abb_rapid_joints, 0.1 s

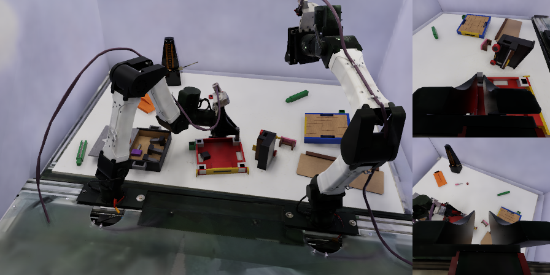R joints 15 66 79 -36 -9 -4, 329 -191 346, 84 39 -37, 43 -90 1, 34. L joints -34 112 41 58 42 9, 306 -36 69, 22 -96 -17, -98 -22 -1, 13. Camera -714 -79 863, 77 11 -63, 14 -99 0
T_ROB_R: MoveAbsJ [15.2,65.7,78.9,-35.5,-9.5,-4.3], vmax, fine, tool0;
T_ROB_R: g_MoveTo 34.3;
T_ROB_L: MoveAbsJ [-34.3,111.6,40.8,58.2,42.3,9.1], vmax, fine, tool0;
T_ROB_L: g_MoveTo 13.4;

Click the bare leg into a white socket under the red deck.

T_ROB_R: g_MoveTo 34.7;
T_ROB_L: MoveAbsJ [-34.4,112.7,40.9,57.9,42.1,9.6], vmax, fine, tool0;
T_ROB_L: g_MoveTo 0.0;
